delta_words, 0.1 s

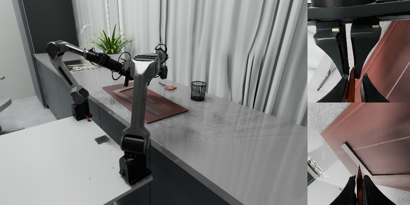R -49 306 1084, -37 68 64, -12 64 -76, 7. L -76 300 1079, 87 44 23, -17 70 -70, 15. Camera 430, 0 39 92, 100 0 0

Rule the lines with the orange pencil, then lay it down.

R left 7 up 2 ccw 1 tipleft 1 close 7 L left 2 tipnear 1 close 1
